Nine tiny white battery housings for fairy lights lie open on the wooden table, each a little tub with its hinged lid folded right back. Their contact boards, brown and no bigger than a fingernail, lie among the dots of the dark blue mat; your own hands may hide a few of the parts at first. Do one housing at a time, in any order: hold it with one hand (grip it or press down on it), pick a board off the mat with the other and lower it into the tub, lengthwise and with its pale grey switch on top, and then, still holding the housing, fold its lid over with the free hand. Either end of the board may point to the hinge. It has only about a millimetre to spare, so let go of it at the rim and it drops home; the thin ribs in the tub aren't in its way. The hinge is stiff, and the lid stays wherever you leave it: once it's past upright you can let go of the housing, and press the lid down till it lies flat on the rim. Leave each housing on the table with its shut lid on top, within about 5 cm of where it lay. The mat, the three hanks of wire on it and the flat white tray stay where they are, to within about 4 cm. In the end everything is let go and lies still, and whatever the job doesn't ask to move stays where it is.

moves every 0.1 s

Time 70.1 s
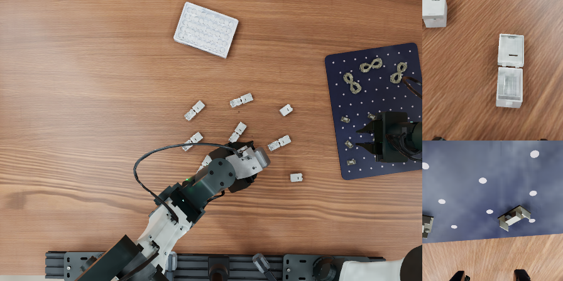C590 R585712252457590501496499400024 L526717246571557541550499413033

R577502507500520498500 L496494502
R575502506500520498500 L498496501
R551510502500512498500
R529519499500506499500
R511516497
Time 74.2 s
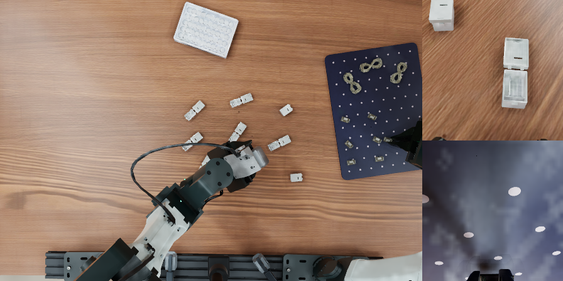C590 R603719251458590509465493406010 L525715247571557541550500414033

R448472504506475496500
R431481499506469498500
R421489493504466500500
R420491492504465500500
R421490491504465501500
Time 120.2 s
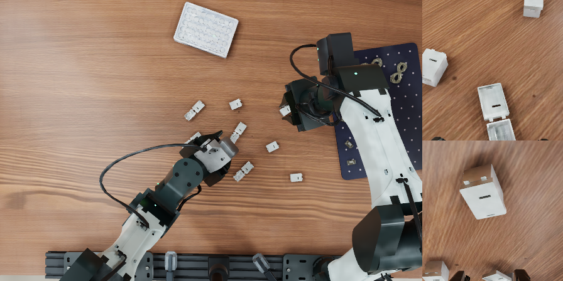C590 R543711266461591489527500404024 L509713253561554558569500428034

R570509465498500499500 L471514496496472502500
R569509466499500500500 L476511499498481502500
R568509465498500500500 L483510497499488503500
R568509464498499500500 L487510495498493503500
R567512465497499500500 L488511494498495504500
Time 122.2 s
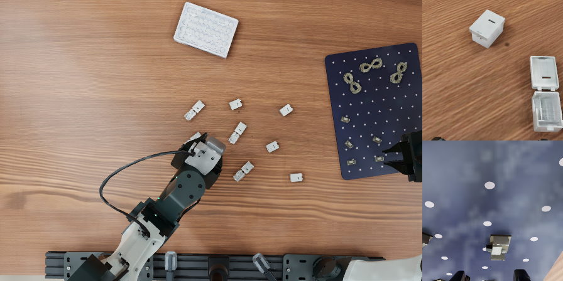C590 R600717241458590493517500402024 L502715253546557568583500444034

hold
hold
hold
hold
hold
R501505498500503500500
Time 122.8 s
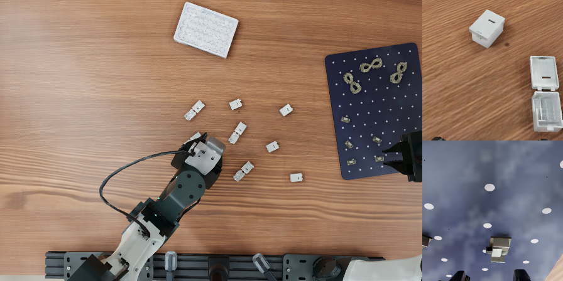C590 R600718241458591493517501402024 L502715253546557568583500444034

R503510497500506500500
R502511496499506500500
R501510497499504501500
R500506499499503501500
R500503500
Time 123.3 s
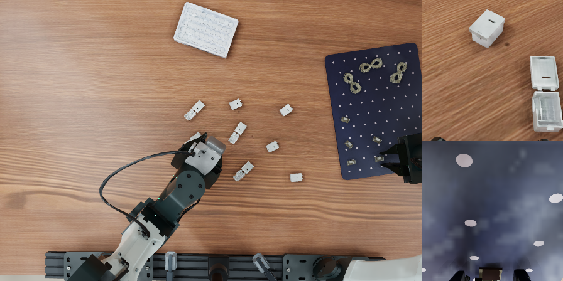C590 R600722240458591494514500401024 L502715253546557568583500444034

hold
hold
hold
R500500500500502501484
R500500501500501501484
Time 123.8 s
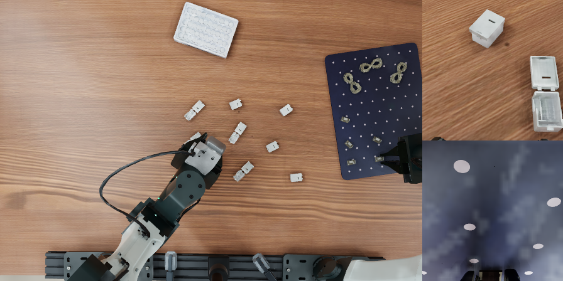C590 R600722240458591494513500401013 L502715253546557568583500444034

R500500501500501500493
hold
R498486504502500500500
R496472506503499500500
R483465507504495500500
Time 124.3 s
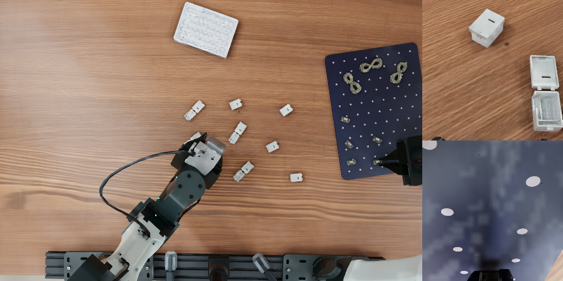C590 R598720238456589491513496401010 L502715253546557568583500444034

R475461512506492498500
R455467519508485498500
R439477520508481498500
R427484517506478499500
R423487511504478500500
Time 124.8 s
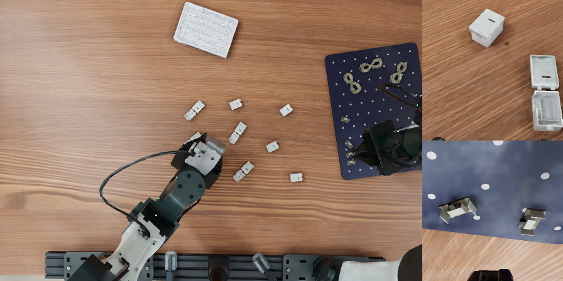C590 R577713244461590483538499407010 L502715253546557568583500444034

R423489509502479501500
R424491508501479501500
R424491510501479501500
R424491513502479501500
R424491514502479501500
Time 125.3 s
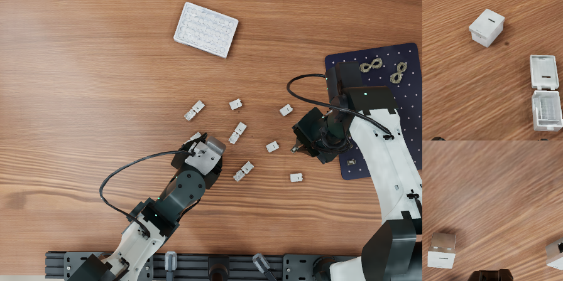C590 R546713247469590470567498425010 L502715253546557568583500444034

R424490514502479501500
R428492514502481501500 L506501491
R431494513503482502500 L512503482499500501500
R451501512503489502500 L517507488
R468508511503496502500 L516509501501496500500
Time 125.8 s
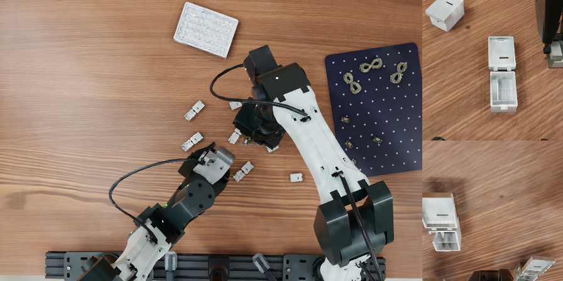C590 R521714252478590463583497444010 L506718247548560564580500440034

R484504508 L509505509503495499500
R490498508 L507495512504495497500
R492493508503500502500 L504490511504496497500
R492493508503499502500 L505489510504497497500
R492493507503499502500 L505490510504497497500
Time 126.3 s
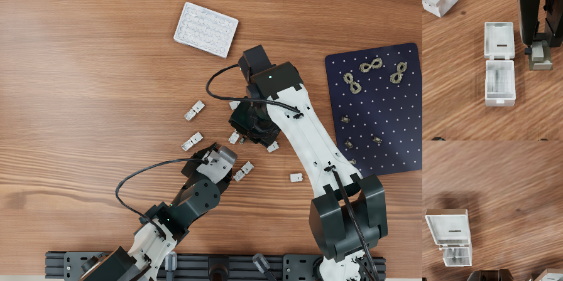C590 R519716253478590463582497444010 L507721247546560565581501442034

R493493506503499502500 L505490510504497497500
R494494504 L503493507503497498500
R495496501 L501496504
R496497500 L500498502
R498498499
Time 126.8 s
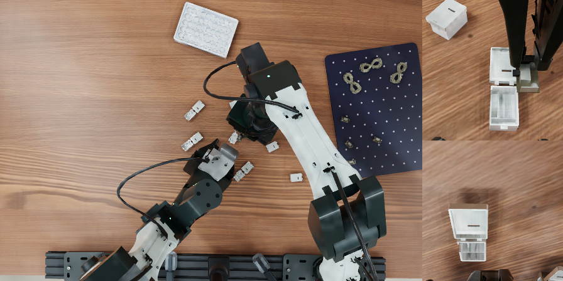C590 R518715254477591465583499444010 L508719250546557568583501444034

R499498500
R500498500
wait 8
L505504502
L509508505
L510511507
L508511507
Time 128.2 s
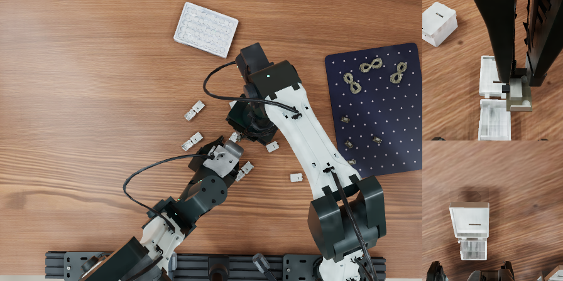C590 R518715254477591465583499444010 L511721252546556568583500444034

L505506505
L502503502
hold
hold
L499502499
hold
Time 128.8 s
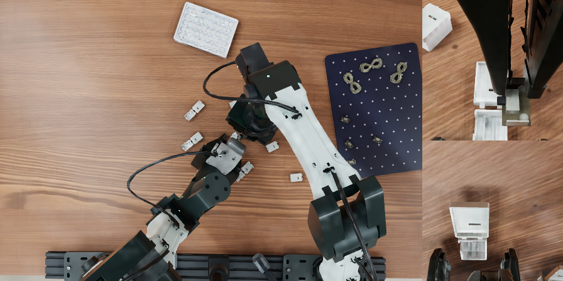C590 R518715254477591465583499444010 L513722252546556568583500444034

hold
hold
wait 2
R497503500 L499500500499501501474
R495506499500501500500 L499500500499501501474
R493508499 L500501500500501500488
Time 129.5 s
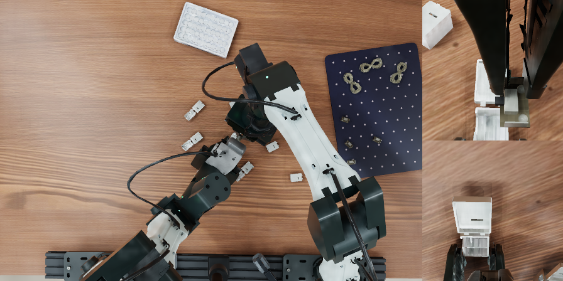C590 R517715254477591465583500445010 L512722252546557569583501444015

R493510498 L501503499500501500493
R496509497498502499500 L500503499500501500493
R498509497498502499500 L499503499499501501493
R500509497498502499500 L499503499
R501509498498502499500 L499503499
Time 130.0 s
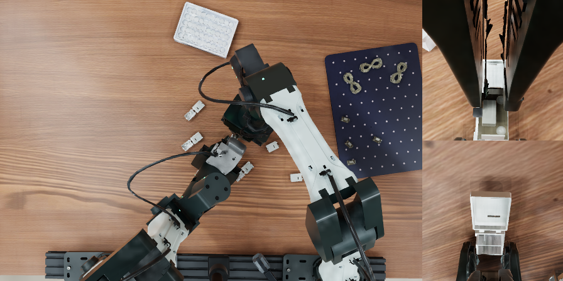C590 R515715254476591466583501444010 L513722253546556569583500444014

R501509497497502499500 L499503499
R501509496497502499500 L499503499
R502509496497501498500 L500503498
R502509496497501498500 L500503498
R502508496497501498500 L500502498
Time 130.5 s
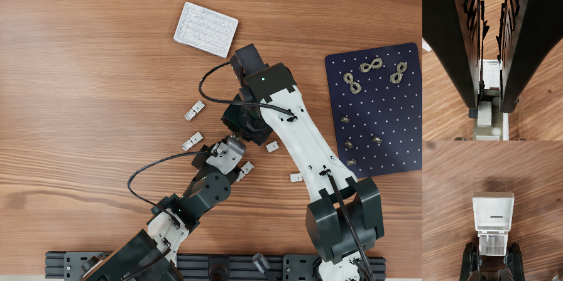C590 R515715254476591467582501443010 L513722253546556569583500444014

R502508496 L500502498
R502507497 L500502498
R501505498 L499502498
R501502500 L499502499
L499502498
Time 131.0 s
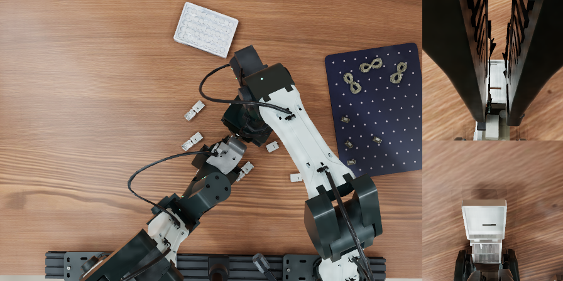C590 R515717254476590465582499442010 L513722253546556569583501444015

L500502498
L500502498
L499502499
R500503502 L499502499
R500506503 L499502499
R500507503 L500502498
R500505503 L500501498
R500502503 L499501499
R500501503
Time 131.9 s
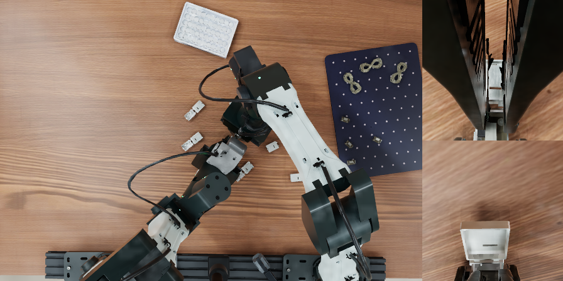C590 R515720254477590464582498443010 L513722253546556569583501444015

R500500503
R500499503
R500499503
R500499503
R500499503
R500499503
R500499503
R500499503
R500499502
R499498502
R499498502
R499498502
R499498502
R499499502
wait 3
R500501500
R500502500
hold
hold
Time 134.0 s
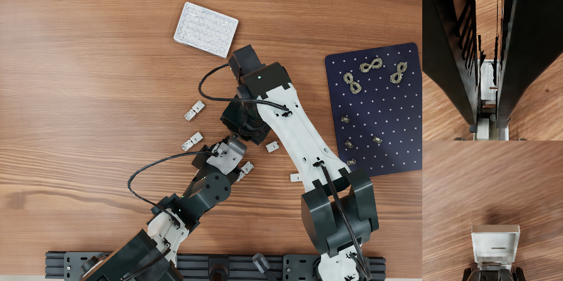C590 R515720254476590464582499443010 L513722252546556568583501444015

R501501500500500500508
R501501499500500500508
R501501499500500500505
R501501498
R501501498
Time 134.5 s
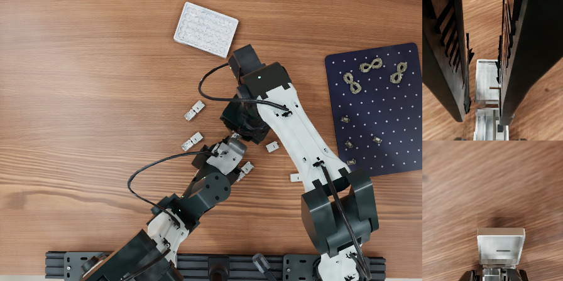C590 R515720255476591465582500443017 L513722252547556568582500443015

R501501498
R507499501
R512496504499500498500
R516496514499500498493
R519496524500500498493
R520497529501500500494
